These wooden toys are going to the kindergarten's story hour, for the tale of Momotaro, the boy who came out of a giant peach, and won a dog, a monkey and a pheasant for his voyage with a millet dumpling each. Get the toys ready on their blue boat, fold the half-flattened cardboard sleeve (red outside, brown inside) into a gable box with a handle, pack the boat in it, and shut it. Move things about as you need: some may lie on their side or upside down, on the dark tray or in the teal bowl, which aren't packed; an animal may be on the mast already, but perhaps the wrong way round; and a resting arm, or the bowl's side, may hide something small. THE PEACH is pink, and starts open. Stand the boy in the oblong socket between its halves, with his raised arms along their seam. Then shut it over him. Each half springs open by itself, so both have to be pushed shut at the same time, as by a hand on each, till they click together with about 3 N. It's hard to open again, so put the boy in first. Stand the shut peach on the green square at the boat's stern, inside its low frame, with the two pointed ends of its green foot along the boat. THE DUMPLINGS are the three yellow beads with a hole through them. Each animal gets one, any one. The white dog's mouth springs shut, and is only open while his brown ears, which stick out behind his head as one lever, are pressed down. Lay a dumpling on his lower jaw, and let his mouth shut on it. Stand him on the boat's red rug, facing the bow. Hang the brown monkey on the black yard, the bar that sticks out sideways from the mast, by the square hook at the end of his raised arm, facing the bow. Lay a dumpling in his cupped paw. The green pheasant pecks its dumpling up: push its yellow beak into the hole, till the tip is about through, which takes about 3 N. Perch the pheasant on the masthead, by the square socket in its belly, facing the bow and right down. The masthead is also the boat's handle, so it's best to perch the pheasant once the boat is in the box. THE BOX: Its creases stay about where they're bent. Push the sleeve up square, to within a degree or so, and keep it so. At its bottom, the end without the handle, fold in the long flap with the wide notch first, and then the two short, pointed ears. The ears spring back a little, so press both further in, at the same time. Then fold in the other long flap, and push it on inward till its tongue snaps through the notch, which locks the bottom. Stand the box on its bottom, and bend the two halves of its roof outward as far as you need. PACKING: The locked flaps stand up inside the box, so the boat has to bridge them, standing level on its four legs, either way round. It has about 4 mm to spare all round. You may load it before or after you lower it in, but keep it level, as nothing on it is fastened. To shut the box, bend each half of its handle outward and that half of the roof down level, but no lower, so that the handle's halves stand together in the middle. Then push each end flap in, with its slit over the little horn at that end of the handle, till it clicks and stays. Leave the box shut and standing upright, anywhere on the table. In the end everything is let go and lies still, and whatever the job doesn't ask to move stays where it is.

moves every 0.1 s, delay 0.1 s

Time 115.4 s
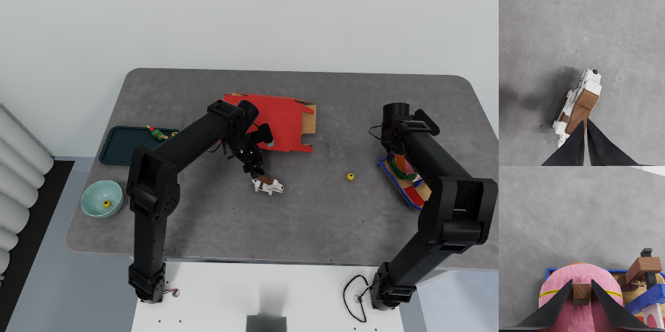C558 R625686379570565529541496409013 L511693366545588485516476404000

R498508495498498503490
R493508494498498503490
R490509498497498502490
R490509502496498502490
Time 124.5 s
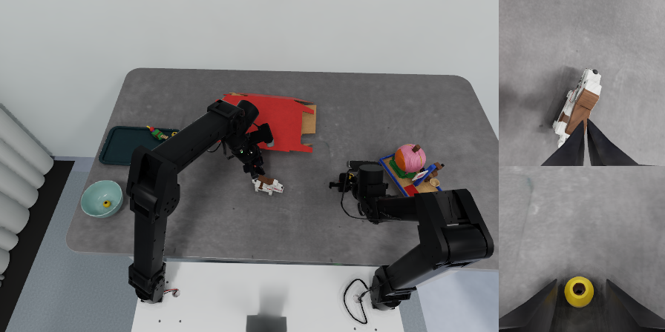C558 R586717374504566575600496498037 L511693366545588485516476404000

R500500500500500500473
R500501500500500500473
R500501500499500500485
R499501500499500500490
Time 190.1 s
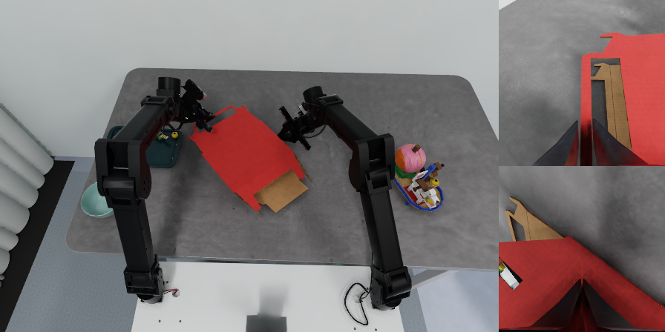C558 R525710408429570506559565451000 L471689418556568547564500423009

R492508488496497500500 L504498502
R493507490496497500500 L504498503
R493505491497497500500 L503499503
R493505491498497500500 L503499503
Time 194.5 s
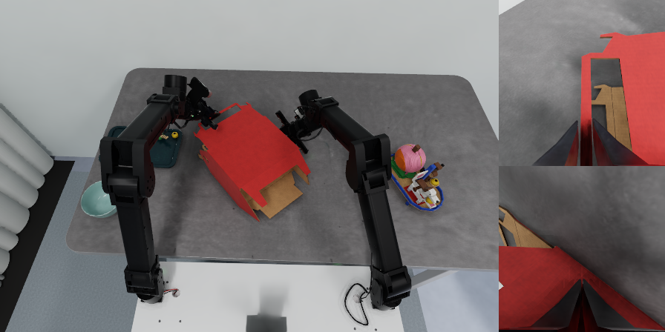C558 R523711406428570500561563451000 L475688420556567548565500424009

R522493516
R518482512505502500500 L500499498503501502492
R511470506509502502500 L500498498505502504492
R506458507513502503500 L500497498506502505492
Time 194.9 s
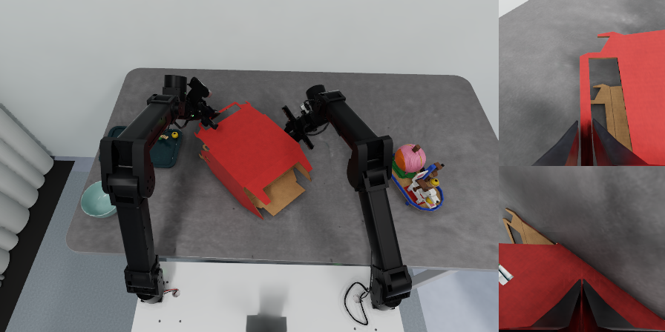C558 R528707407427568501559564451000 L475688420555567550565503424009

R504466511512502503500 L500498498504501504492
R505469510511502502500 L500498497505501504492
R506468507510502502500 L500498497506502505492
R506457508513503503500 L500497497507502506492
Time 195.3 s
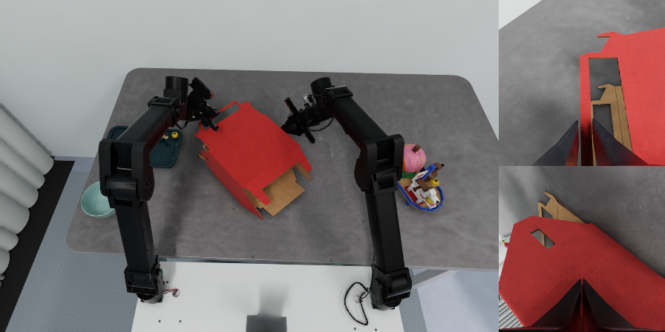C558 R527695407424564507556572459000 L475687420552566554564512424009

R506466510511503503500 L500498498505502505492
R507469508512502502500 L500498498505502505492
R509467504513502501500 L500498497506502505492
R508458504516502502500 L499497497507502506492
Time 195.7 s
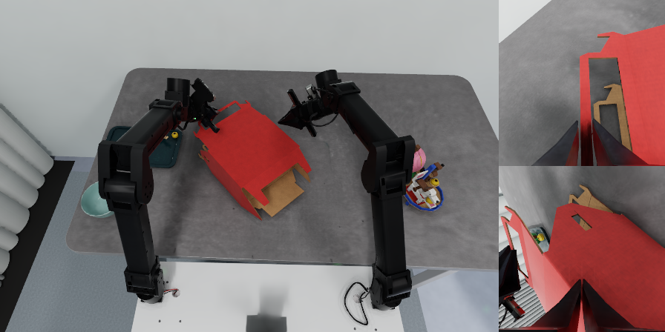C558 R527684406421560513553578467000 L475686420549565558562521425009

R507456498520500500500 L500496498508502507492
R508463489522498497500 L500495498509502508492
R508476494517499496500 L500496498507502506492
R508483493518499494500 L500495497507502507492
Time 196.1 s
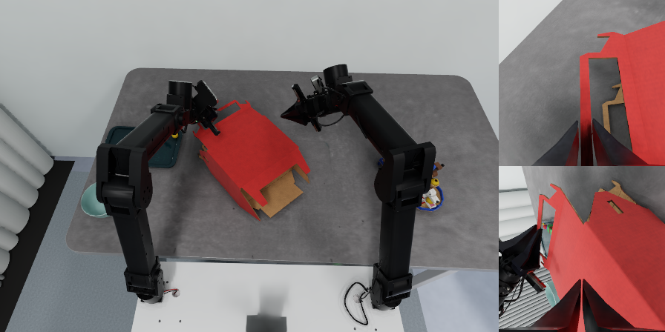C558 R527671400420556521554583485000 L475685420545563564559533426009

R511488486520499491500 L501494497509501508492
R512489480522498488500 L501493496510501509492
R511487480524498488500 L501493497511501509492
R512492479523498487500 L501493497511501509492
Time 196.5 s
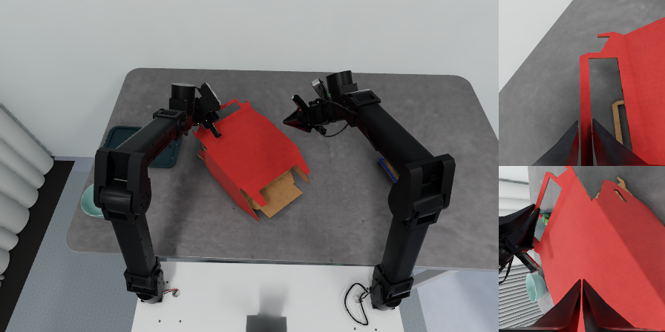C558 R529671389425560527563577504000 L475682419539559571555547431009

R513494479523498487500 L502492497511501510492
R512493479523497487500 L502492497511501510492
R512493479523497487500 L502492496511501509492
R512493479523498487500 L501492496511501509492
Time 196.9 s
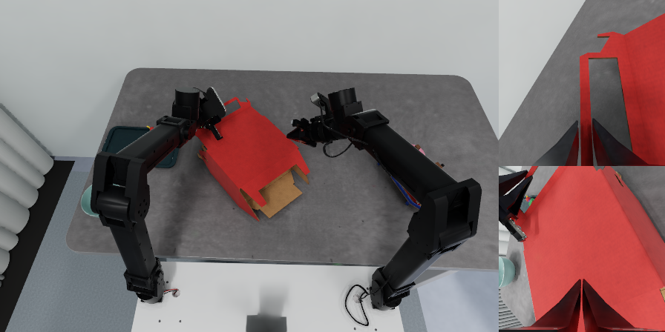C558 R531672376432565534573564525000 L476680418533552579549561438009

R513493479522498487500 L502491496511501509492
R513494479522498487500 L503491496511501510492
R513496478523498487500 L503491495511500510492
R512501478523499489500 L503491495511500510492
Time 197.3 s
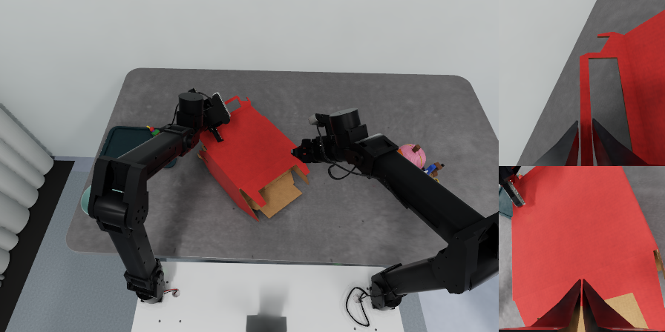C558 R534673363439567542578544544000 L477677416528544585542574448009

R512504479524499490500 L502491495511501509492
R509498493517501494500 L501494497507501506492
R508499495517502495500 L500496498503501503492
R509505488520501495500 L500498498
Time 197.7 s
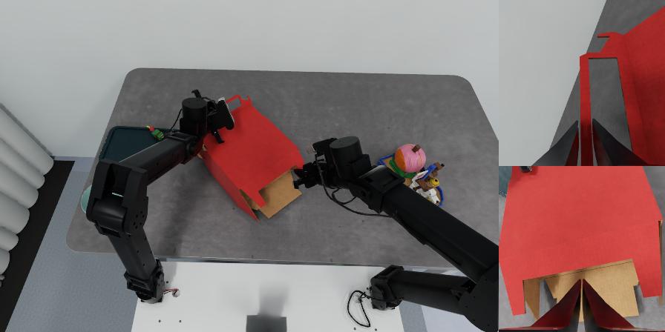C558 R536678354443565550579527555000 L478674416525538589536582455009

R509504490517501496500 L499500498
R508504494518502498500
R507508492520502500500
R508510490519502500500
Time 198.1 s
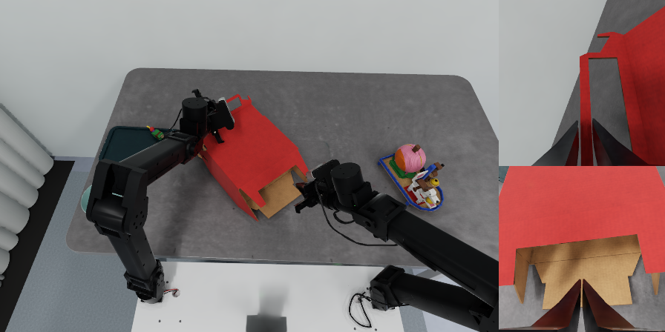C558 R537687345444560557577512562000 L478674416525538589536582455009

R507503495517504501500
R506499499515504502500
R505497501512505503500
R505496502511505503500
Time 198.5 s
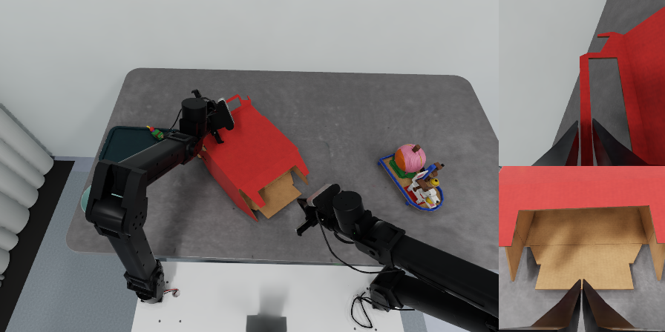C558 R538694339444553563576503565000 L478674415525538589536582455009

R505493503510505503500
R505492504509505503500
R504492505508505503500
R504493505507504503500
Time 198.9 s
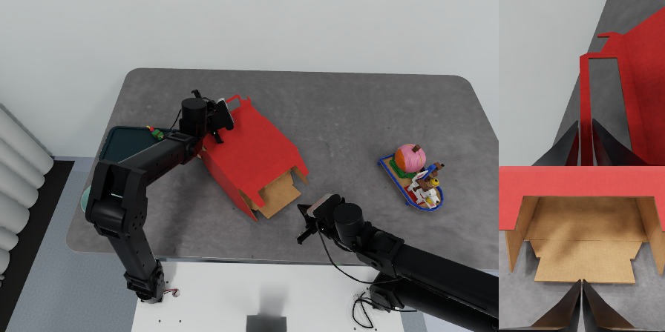C558 R539696337444550566576499565000 L478674415525538589535582455009

R505493505507504504500
R505492504508505504500
R504490506507505503500
R504487509505505503500
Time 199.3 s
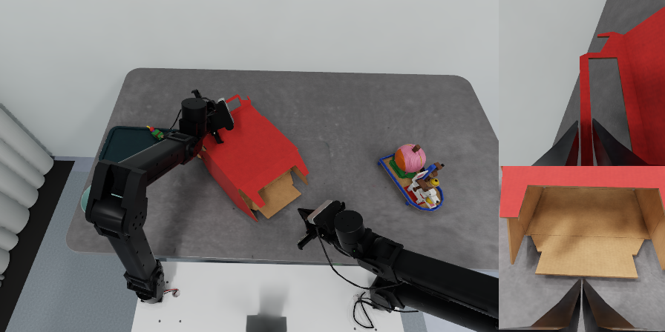C558 R539698335443547567575496566000 L478674415525538589535582455009

R504487509504505504500
R503488509504505504500
R503489508504505503500
R504488508504505503500
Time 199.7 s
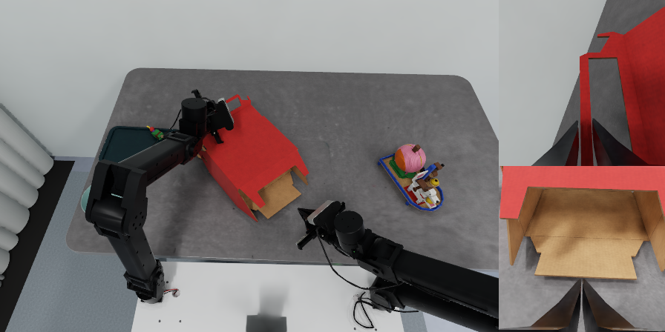C558 R539698336443547568575496566000 L478674415525538589535582455009

R504488509504505503500
R504489509504505503500
R504489508504505503500
R504488508504505504500
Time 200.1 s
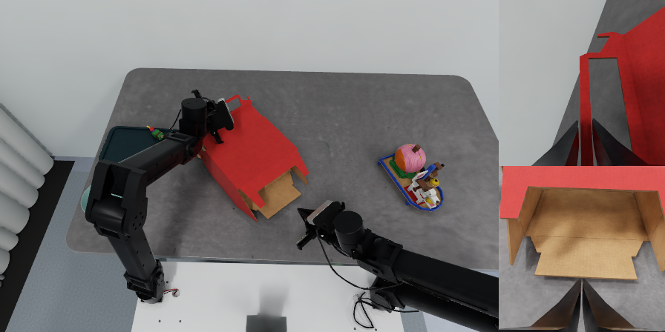C558 R539698336443547568575496566000 L478674415525538589535582455009

R504488509504505504500
R504489509504505503500
R504488508504504503500
R504488508504504504500
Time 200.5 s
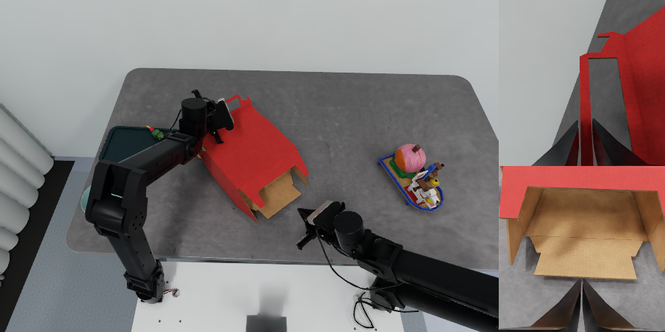C558 R539698336443547568575496566000 L478674415525538589535582455009

R504489508503505503500
R503490508503504503500
R503489508503504503500
R503489508504504503500
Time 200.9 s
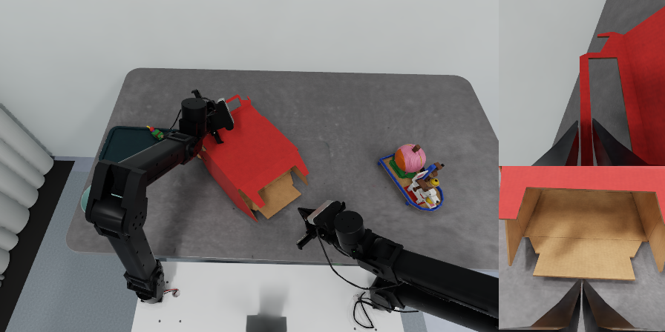C558 R539698336444547568575496565000 L478674415525538589535582455009

R503489508504505504500
R503489508504505504500
R503488508504504504500
R504488508504505503500
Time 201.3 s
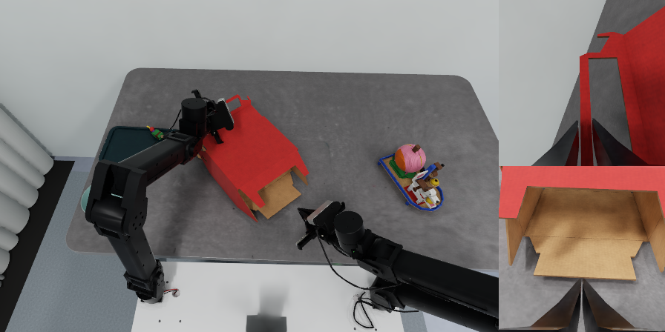C558 R539698336443547568575496566000 L478674415525538589535582455009

R504488508503505503500
R504489508503505503500
R504489508503504503500
R504489508504504503500
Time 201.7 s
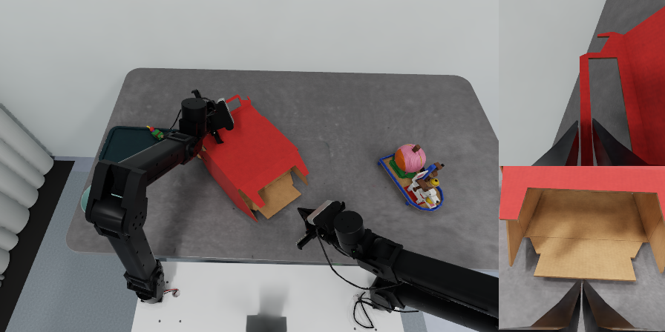C558 R539698336444547568575496566000 L478674415525538589535582455009

R504490508503505503500
R503489507503504504500
R503489507503504504500
R503489507504504503500
R504490508504505503500
R504489508504505503500
R504489508504505504500
R504488508504505504500
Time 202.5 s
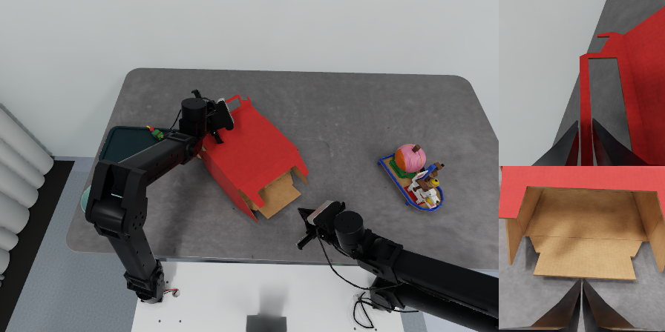C558 R539698336443547568575496566000 L478674415525538589535582455009

R503488508503505504500
R503488509503505503500
R504489508503505503500
R504490508504505503500
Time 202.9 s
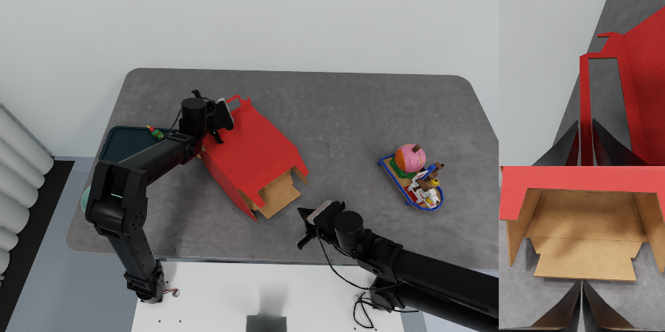C558 R539698336443547568575496566000 L478674415525538589535582455009

R504490508504505503500
R504489508504505503500
R504488509504505504500
R504488509504505504500
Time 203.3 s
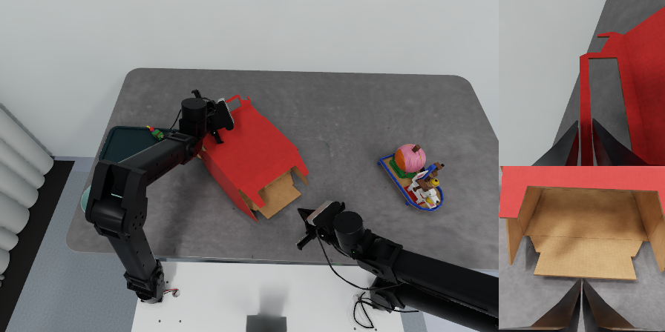C558 R539698336443547568575496566000 L478674415525538589535582455009

R504488508504504504500
R504488508503504503500
R503488508503505503500
R503489508503504503500
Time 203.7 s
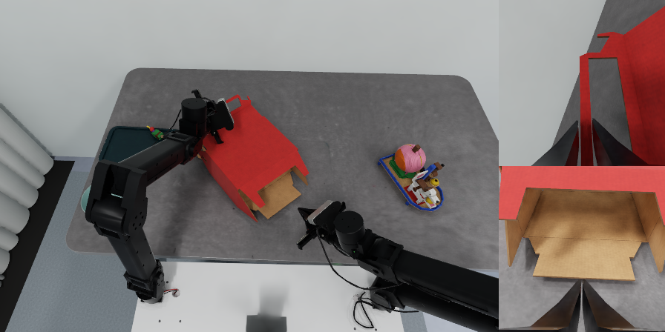C558 R539697336443547568575496566000 L478674415525538589535582455009

R504490508503504503500
R504490508504505503500
R503490507504504503500
R503489507504504504500
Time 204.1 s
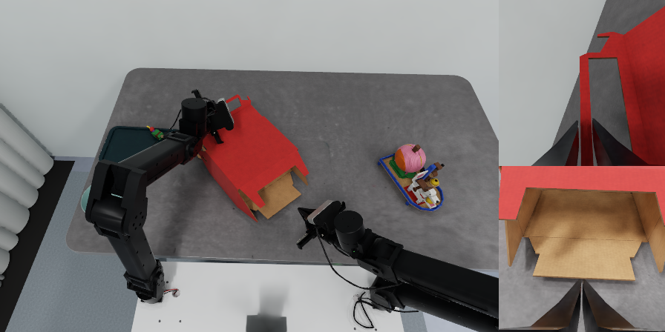C558 R539698336444547568575496566000 L478674415525538589535582455009

R503488508504505504500
R503488508504505504500
R504488509504505504500
R504488509504505503500
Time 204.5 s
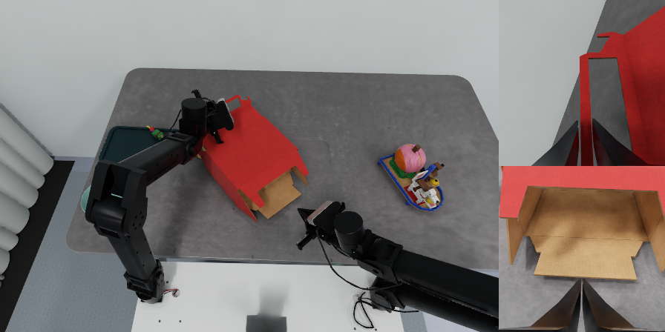C558 R539698336443547568575496566000 L478674415525538589535582455009

R504488508503505503500
R504488508503505503500
R504489508503505503500
R504490508504505503500
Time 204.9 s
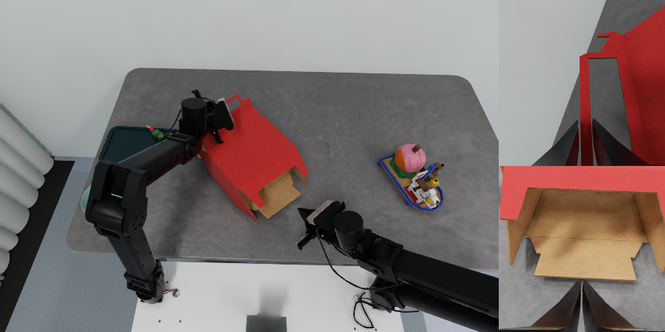C558 R539698336443547568575496566000 L478674415525538589535582455009

R504489508504505503500
R504489509504505504500
R504489509504505504500
R504488508504504504500
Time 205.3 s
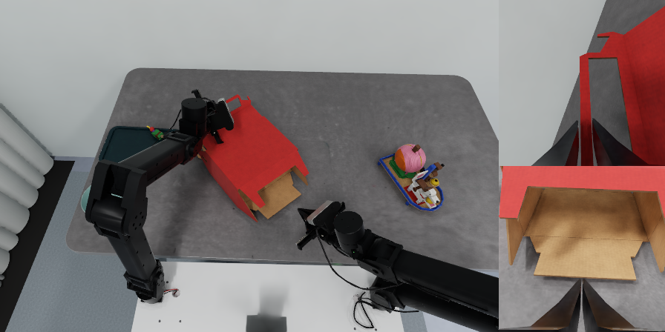C558 R539698336443547568575496566000 L478674415525538589535582455009

R504488508503504503500
R503489508503505503500
R503490508503504503500
R504489508503504503500
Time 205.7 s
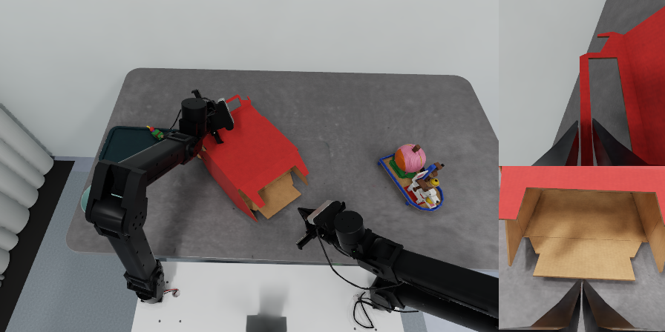C558 R539698336444547568575496566000 L478674415525538589535582455009

R503488508504504504500
R503489507504504504500
R503489507504505503500
R503488508504505503500
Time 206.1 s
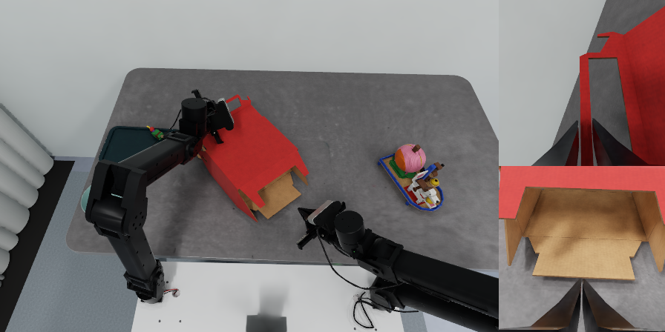C558 R539698336443547568575496566000 L478674415525538589535582455009

R504488509503505504500
R504489509503505503500
R503489508503504503500
R504489507504504503500
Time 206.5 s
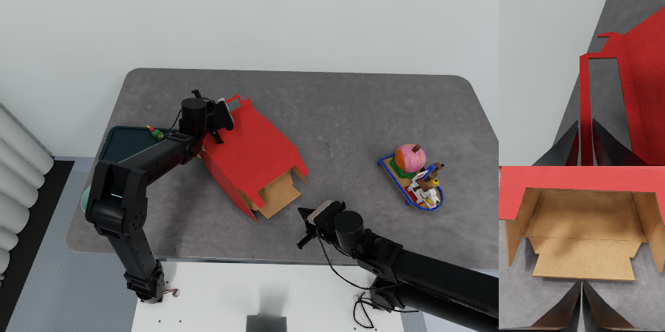C558 R539698336444547568576496565000 L478674415525538589535582455009

R504489507504504503500
R504490507503504503500
R503490507503504503500
R503490508503505503500
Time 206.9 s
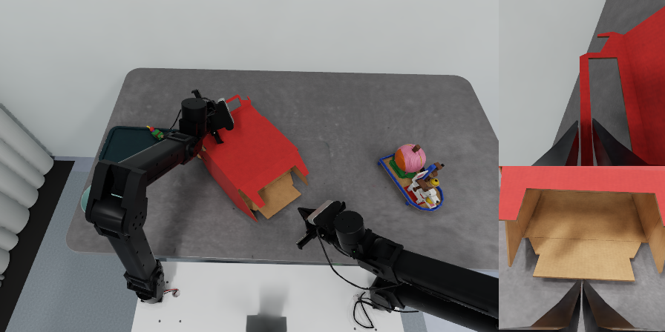C558 R539698336443547568575496565000 L478674415525538589535582455009

R503490508503505503500
R503489508504504504500
R504488508504505504500
R503488508504504504500
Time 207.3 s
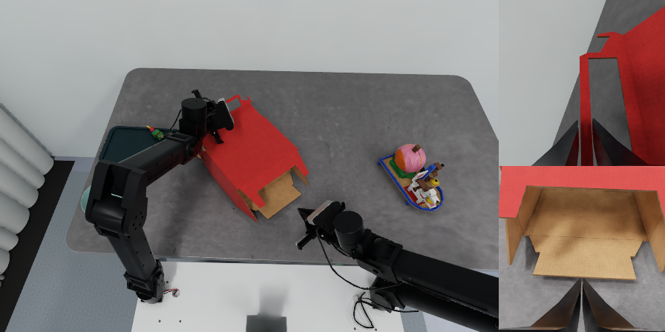C558 R539698336443547568575496566000 L478674415525538589535582455009

R503488508504504504500
R503488508503504503500
R503488508503505503500
R504489508503505503500
R504490508503505503500
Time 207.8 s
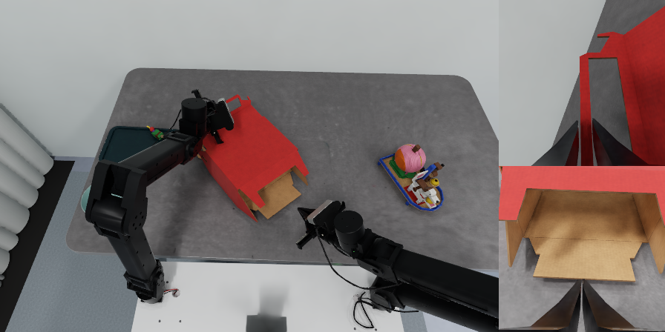C558 R539698336443547568575496566000 L478674415525538589535582455009

R504490508504504503500
R494477523500506501500
R483464539497507498500
R477458546496507497500
R478464545494507496500
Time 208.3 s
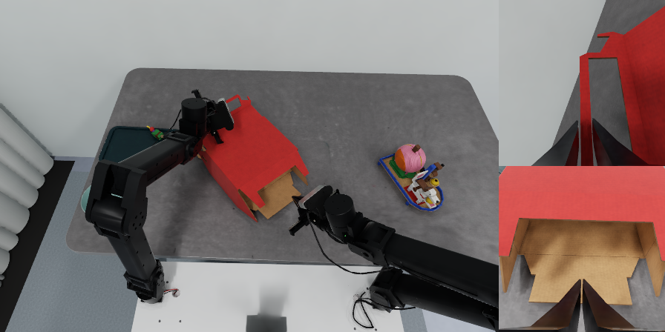C558 R532688346448553567577496563000 L478674415525538589535582455009

R482480540496506498500
R485493536499505500500
R491505527501504501500
R493504523504504503500
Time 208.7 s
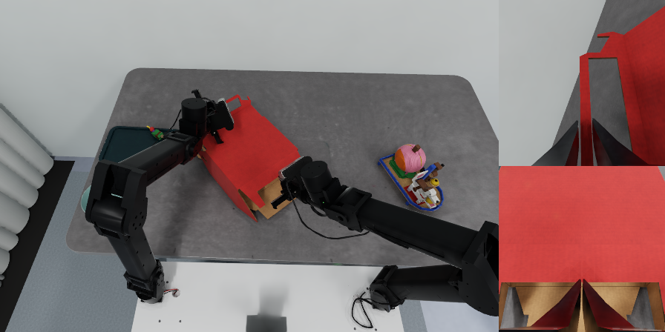C558 R525688357452561563578497562000 L478674415525538589535582455009

R495504520505504503500
R496504520505504503500
R496502521504504503500
R495497523504504503500
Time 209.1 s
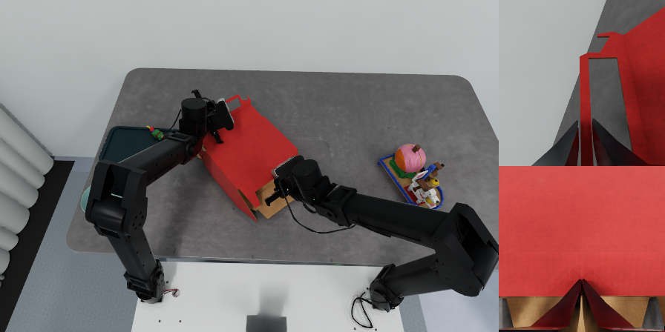C558 R521694361451560564578497562000 L478674415525538589535582455009

R498493518504504502500
R502491513504504502500 L502501499
R512493499504504502500 L503502499
R520495488504504502500 L503502499
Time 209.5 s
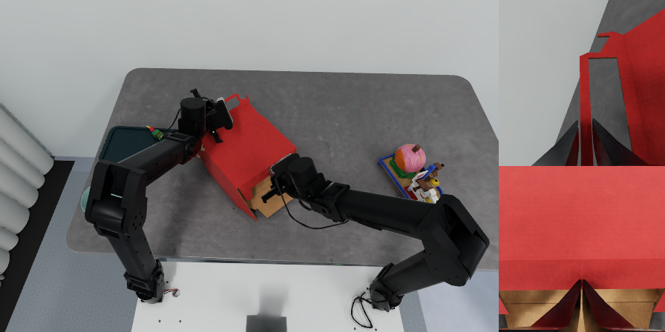C558 R521696362451560563578497562000 L477674415525538589535582456009

R530495490504504502500 L502501499
R536494499505505503500
R537494504505505503500
R525491505505503503500
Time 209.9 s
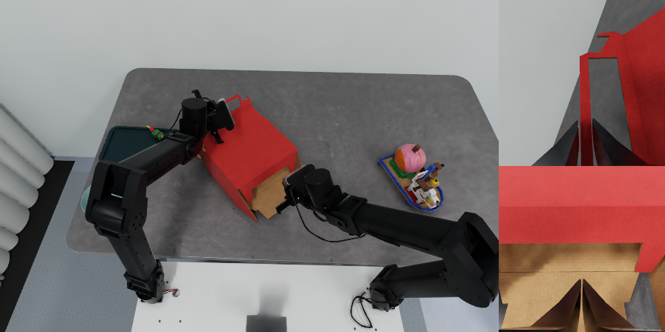C558 R533698356452560564579497561000 L478674415525538589535582455009

R520490505505503502500
R521491505505503502500
R521492505504503502500
R518492505504503502500
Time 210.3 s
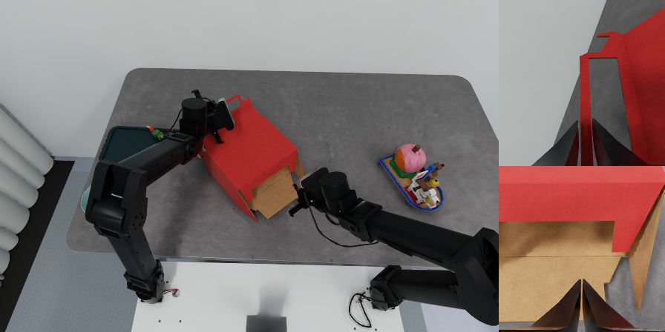C558 R539699355452559564579498562000 L478674415525538589535582455009

R515492506504503501500
R513492506504503501500
R512492506504503501500
R512492506504504501500
